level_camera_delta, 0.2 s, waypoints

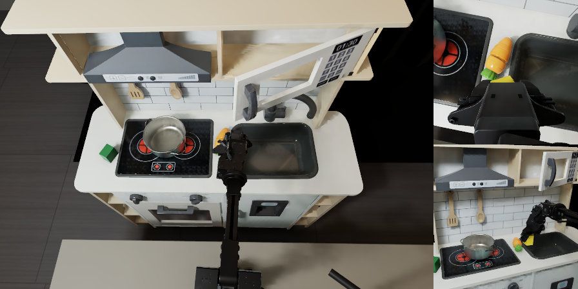R 10 664 331, -6 90 44, 99 -1 17, 38. Camera 736, -3 89 46, 100 4 0

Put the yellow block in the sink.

R538513503499510500462
